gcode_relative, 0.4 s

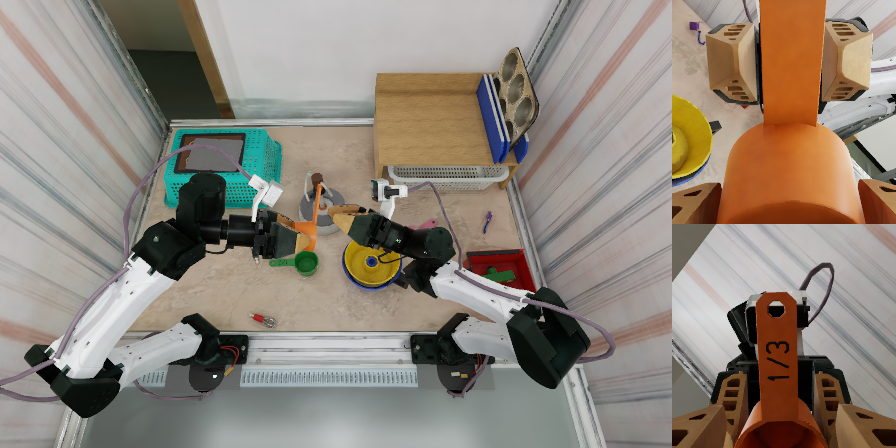R 181 -22 359, 15 89 42, 67 22 -71, 46. L 145 44 347, 5 -96 -29, -67 -24 70, 56. Camera -168 -28 960, 48 1 -88, 0 -100 -1

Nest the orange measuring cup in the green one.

T1 G91 G1 X5.4 Y22.6 Z13.8 A-0.9 B-1.5 C0.9 S45.7
T2 G91 G1 X0.0 Y0.0 Z0.0 A0.0 B0.0 C0.0 S52.2
